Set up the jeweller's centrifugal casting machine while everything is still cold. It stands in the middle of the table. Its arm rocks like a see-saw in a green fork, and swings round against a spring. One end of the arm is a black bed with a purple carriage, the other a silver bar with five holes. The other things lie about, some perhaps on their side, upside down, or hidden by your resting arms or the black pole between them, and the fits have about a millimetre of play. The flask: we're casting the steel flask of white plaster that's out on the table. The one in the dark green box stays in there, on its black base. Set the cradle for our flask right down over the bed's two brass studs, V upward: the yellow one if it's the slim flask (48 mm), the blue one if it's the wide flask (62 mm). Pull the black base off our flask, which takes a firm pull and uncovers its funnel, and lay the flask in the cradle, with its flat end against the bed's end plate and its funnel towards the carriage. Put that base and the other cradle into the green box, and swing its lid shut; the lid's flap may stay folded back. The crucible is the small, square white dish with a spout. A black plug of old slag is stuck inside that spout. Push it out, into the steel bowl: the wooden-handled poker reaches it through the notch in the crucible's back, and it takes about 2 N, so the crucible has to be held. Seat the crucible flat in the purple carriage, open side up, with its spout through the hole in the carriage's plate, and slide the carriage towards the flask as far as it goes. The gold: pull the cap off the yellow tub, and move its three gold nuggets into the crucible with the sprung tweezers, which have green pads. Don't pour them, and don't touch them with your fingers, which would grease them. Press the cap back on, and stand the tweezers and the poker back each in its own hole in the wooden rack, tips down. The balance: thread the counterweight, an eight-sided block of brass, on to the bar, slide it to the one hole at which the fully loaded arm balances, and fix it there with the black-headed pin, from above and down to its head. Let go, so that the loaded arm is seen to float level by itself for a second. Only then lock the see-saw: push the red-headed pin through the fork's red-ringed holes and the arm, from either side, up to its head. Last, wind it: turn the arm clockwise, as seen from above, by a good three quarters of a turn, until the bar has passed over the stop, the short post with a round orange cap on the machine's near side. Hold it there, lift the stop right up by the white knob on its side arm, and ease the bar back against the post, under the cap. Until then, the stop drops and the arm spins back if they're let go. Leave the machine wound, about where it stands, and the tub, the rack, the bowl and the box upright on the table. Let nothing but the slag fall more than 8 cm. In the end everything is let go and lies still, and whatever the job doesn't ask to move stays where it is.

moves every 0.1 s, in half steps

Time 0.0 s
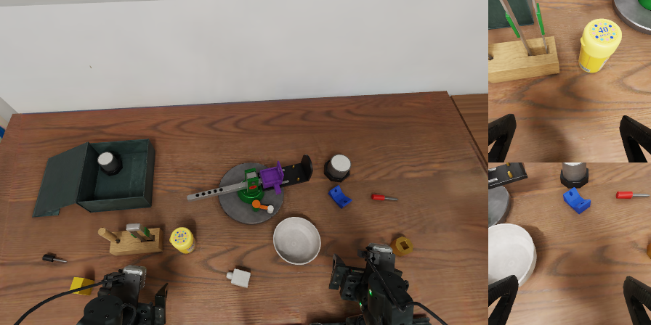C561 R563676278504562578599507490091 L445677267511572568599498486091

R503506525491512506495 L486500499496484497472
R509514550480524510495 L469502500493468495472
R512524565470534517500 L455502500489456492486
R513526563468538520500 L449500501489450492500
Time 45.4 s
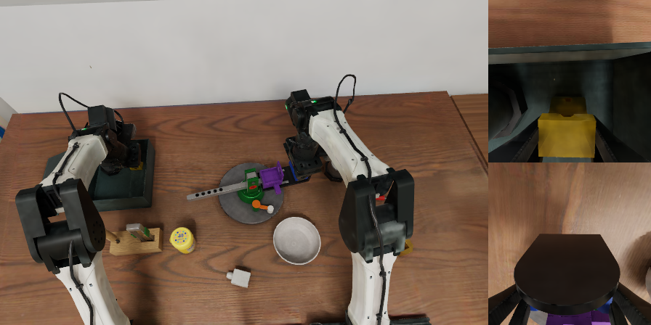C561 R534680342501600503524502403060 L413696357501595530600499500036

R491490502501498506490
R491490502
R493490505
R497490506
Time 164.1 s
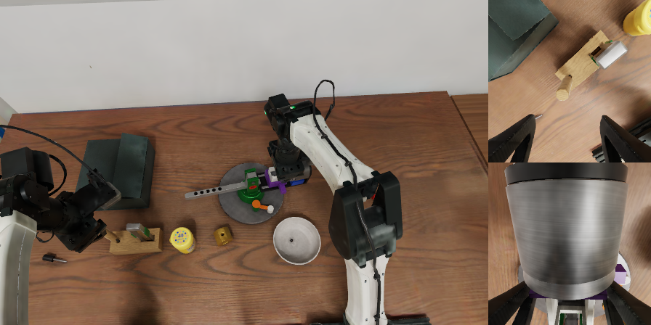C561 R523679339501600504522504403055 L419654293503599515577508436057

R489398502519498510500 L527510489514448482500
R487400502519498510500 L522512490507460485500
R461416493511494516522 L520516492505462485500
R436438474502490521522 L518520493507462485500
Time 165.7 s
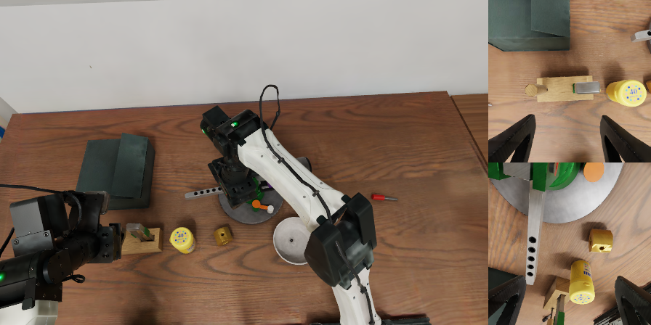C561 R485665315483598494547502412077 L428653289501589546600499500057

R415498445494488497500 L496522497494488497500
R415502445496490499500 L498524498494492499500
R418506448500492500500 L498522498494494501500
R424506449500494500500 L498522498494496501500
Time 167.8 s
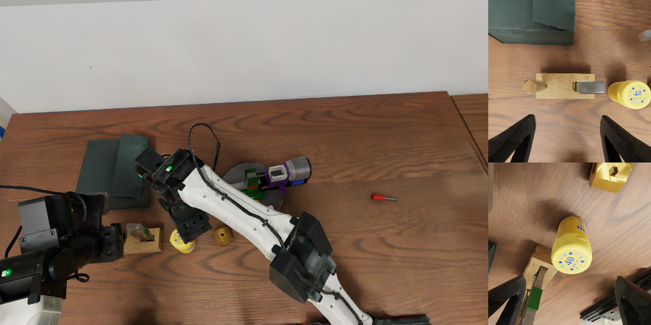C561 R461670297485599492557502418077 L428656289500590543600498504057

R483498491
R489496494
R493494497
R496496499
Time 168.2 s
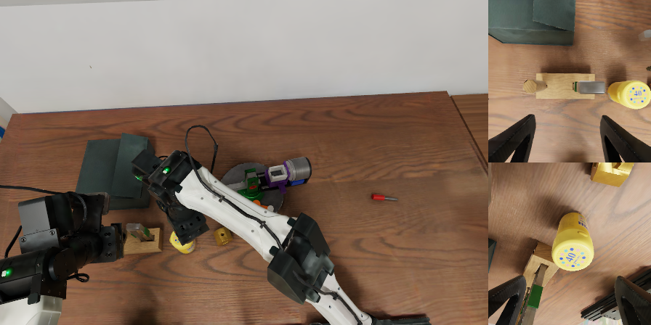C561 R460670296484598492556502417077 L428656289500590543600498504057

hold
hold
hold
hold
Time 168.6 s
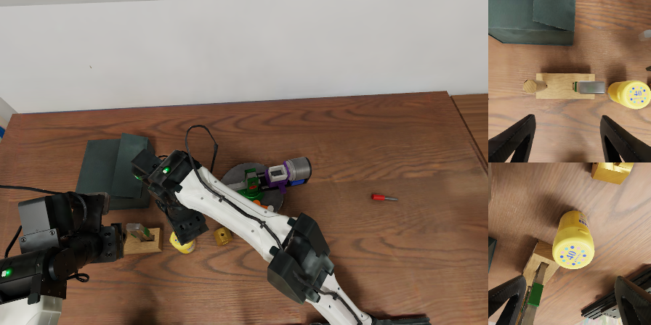C561 R459669296484598492556502417077 L428656289500590543600498504057

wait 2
R497520495503500505505
R492538490507502507505
R502548480
R508526477
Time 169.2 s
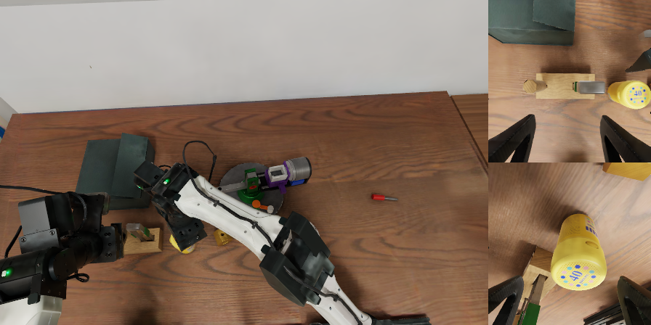C561 R457680296482598493556504417081 L428656289500590543600498504057

R508496487
R508490491502502500494
R505490493502500500494
R503494493
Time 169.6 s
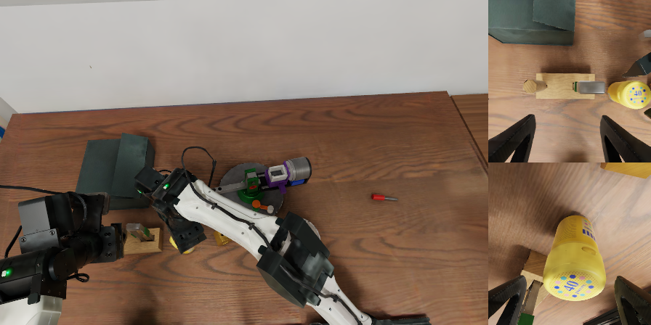C561 R457682295482598493556504417076 L428656289500590543600498504057

R505494493
R507500493500500498500
R510506492
R506510491499500496500
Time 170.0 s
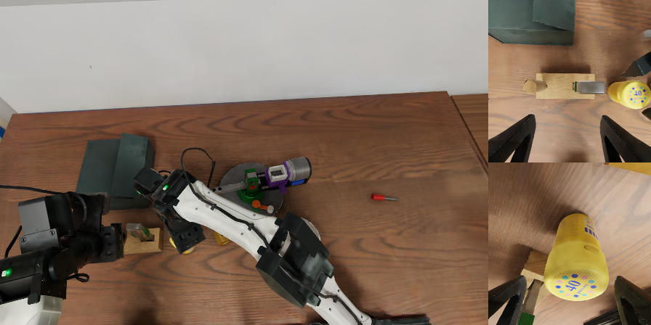C561 R456682295481598493556505417076 L428656289500590543600498504057

R506516491
R508518491
R509516494
R511516494497500493500
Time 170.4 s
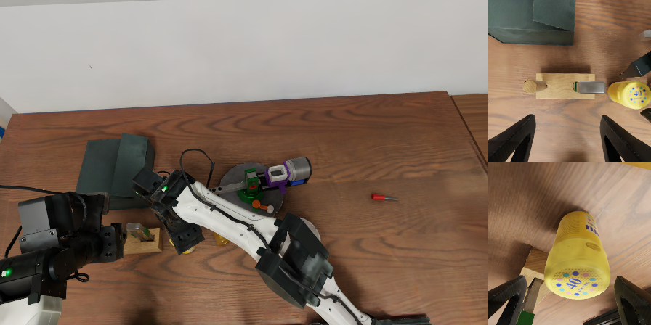C561 R455682294481598493556505417076 L428656289500590543600498504057

R511516494497500493500
R511516494497500493500
R509512496
R509508496
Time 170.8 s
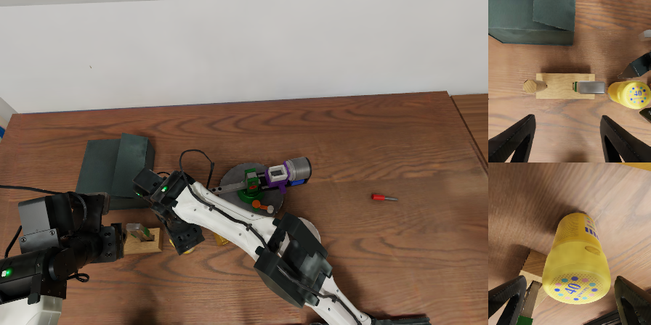C561 R455683294482598493556504417076 L428656289500590543600498504057

R509508496
R507508495
R507508495
R505504497
R502502498
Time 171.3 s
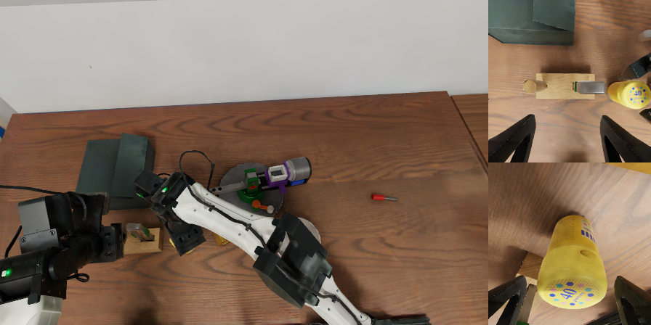C561 R456684294483598492556503417076 L428656289500590543600498504057

hold
hold
hold
hold
R500500500502500500469
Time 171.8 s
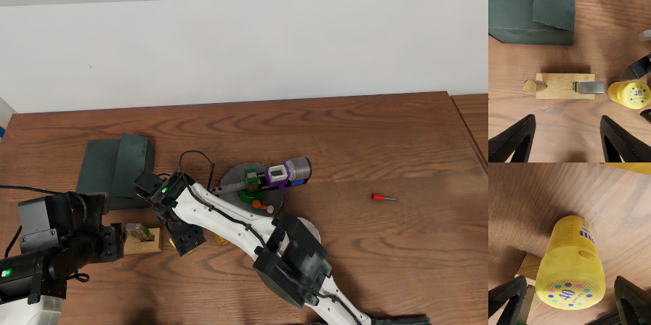C561 R456684294483598492556503417068 L428656289500590543600498504057

R500500500502500500469
R500500500502500500485
R502498500500500500492
R502498500500500500492
R500498502502500500492
R500488502502500502490
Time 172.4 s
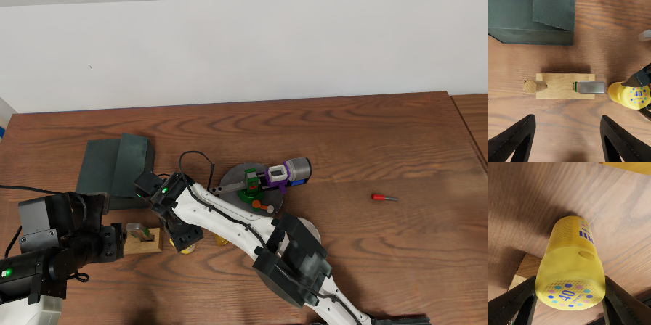C561 R456684293483598492556502417053 L428656289500590543600498504057

R500480500503500505490
R500470502503500505490
R502462500505500507490
R498450502506500509490
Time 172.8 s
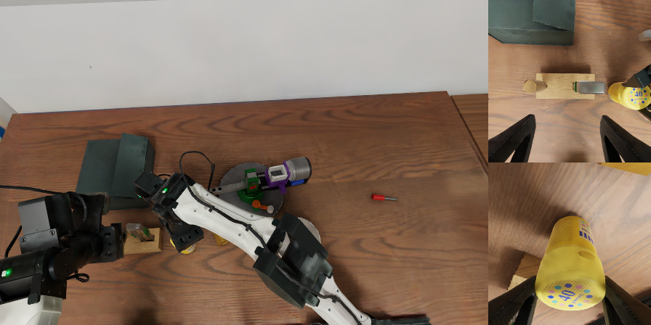C561 R457684293483598492556502417053 L428656289500590543600498504057

R498438502506500509490
R495426505508500512490
R493418507508500512490
R488422510510500514490
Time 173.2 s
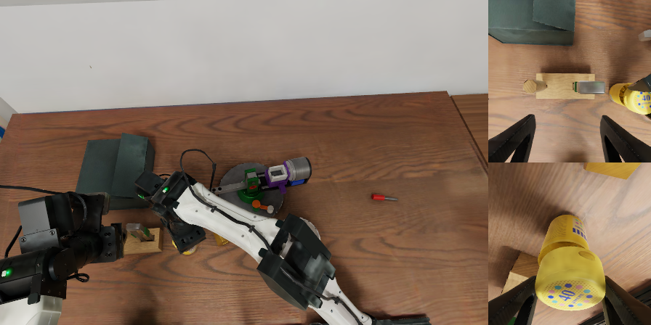C561 R459682292485598490557500418053 L428656289500590543600498504057

R481430513511500516490
R483440513509500516490
R484444511510500514490
R486444512510500514490
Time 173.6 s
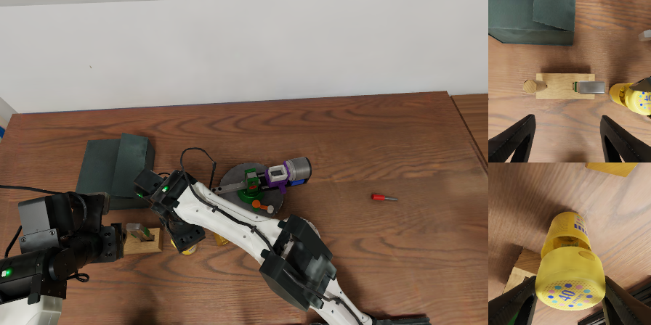C561 R458680292484598491557502418053 L428656289500590543600498504057

R485444514510500514490
R486450512508500512490
R491468506504500509490
R500492502
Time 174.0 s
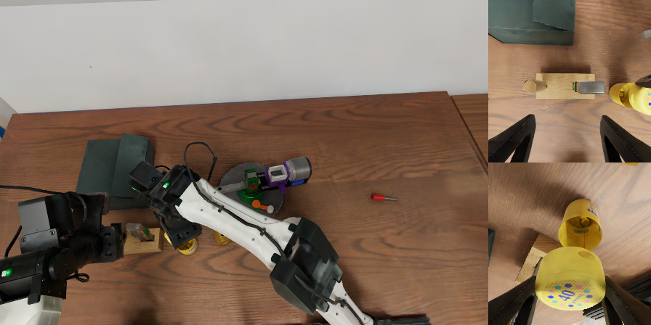C561 R456673293478597495556509418053 L428656289500590543600498504057

R502506500
R504510499
R504508499
R504508499
R504508499
R504508499
R504508499
R504508499
R502508498
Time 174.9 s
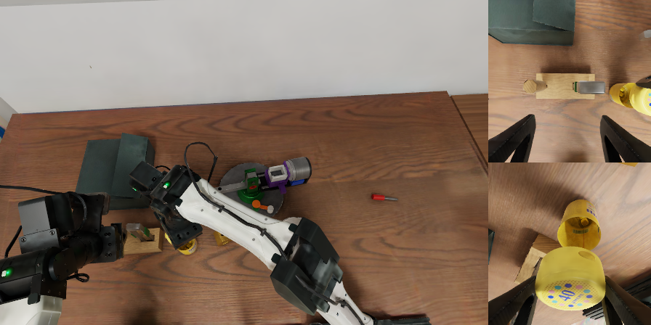C561 R456673293478597495556509418053 L428656289500590543600498504057

R500506498
hold
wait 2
R529504507497504495490
R558504515493508493490
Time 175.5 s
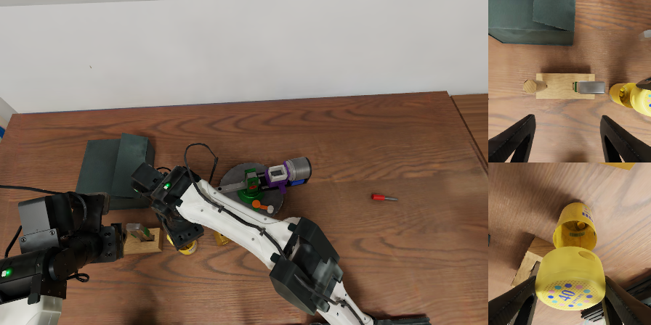C561 R459675293481598494556505417053 L428656289500590543600498504057

R579498523491512494490
R556480525496510499490
R556474519496508501490
R563480514494508501490
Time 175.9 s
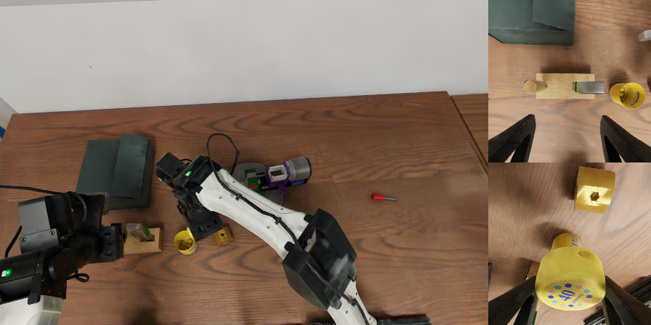C561 R470676297484598491550500413053 L428656289500590543600498504057

R575484510490510498490
R582482517492514499490 L512510500
R582482517496516499490 L523522498502498502500
R579480513496518501490 L531534496
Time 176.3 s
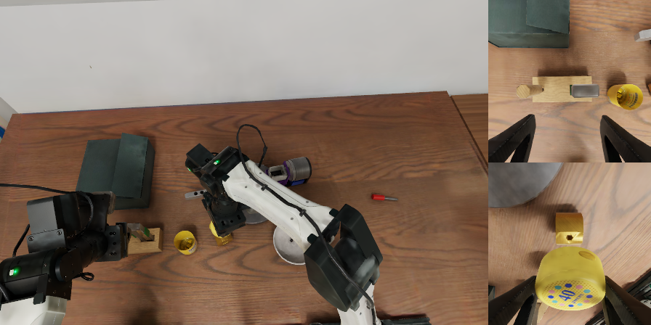C561 R482675300486598487543494410053 L430656290501590545600499501057

R579480513500520502490 L526540491498492500500
R581480515501524504490 L522540494498490500500
R579480515501526504490 L518540493498490500500
R576478518503528505490 L511544496500492500500
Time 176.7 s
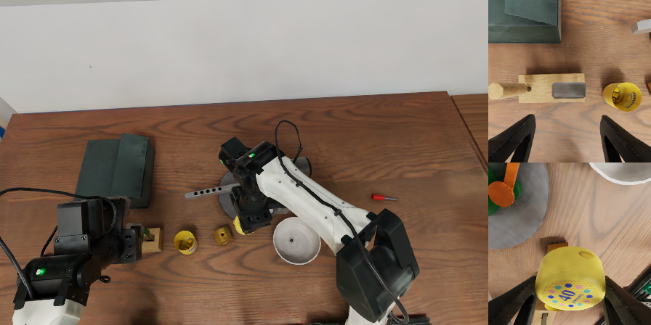C561 R499673302486598487529491405053 L435663290500590544600499501057

R576480518505530505490 L502546498500492500500
R574482518505530505490 L500548498498492500500
R576482516506532503490 L501534496498494500500
R578482517507534503490 L501520494
